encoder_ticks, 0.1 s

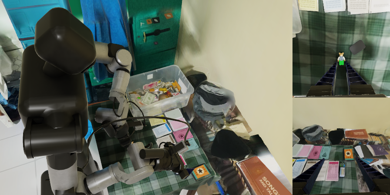R joints 1 -9 1 -120 -14 55 -94, 448 -218 118, 82 13 -56, 15 -99 -1, 103. L joints -74 17 -98 -107 46 81 -34, 213 -19 17, 24 2 -97, 10 -100 0, 28. Camera 147 -614 1123, 17 61 -78, 96 -27 0
2061,1943,2062,686,1888,2675,977,103,1204,2241,938,830,2573,2967,1661,28

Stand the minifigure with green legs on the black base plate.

2061,1943,2062,686,1888,2675,977,103,1203,2245,941,831,2576,2965,1664,29
